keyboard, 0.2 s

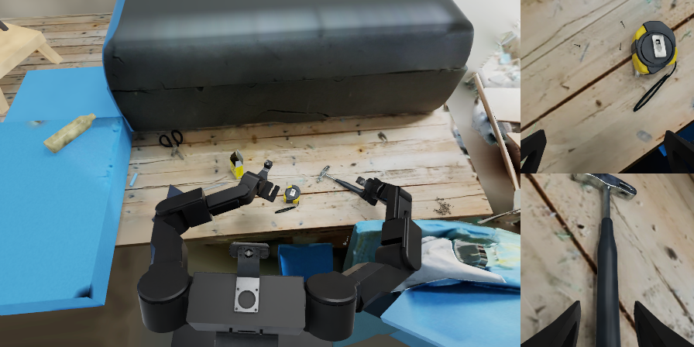R 436 1191 712, -35 73 59, 51 -38 77, 44. L 12 1118 664, 24 91 33, 87 -5 -49, 99. Camera 1265, 0 83 55, 100 0 0

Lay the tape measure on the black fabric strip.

R> d4 f11 w4 k1 q1 l1 L> d24 f13 w5 i3 e3 l1
